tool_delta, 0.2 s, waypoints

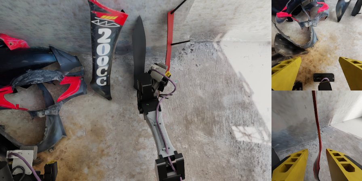R 168 886 318, 54 35 77, 84 -17 -51, 43. L -295 716 -74, 1 89 46, 100 -1 -1, 94. Camera 1026, 5 97 24, 100 -5 0

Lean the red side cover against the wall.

R513505482499501503501 L500500500
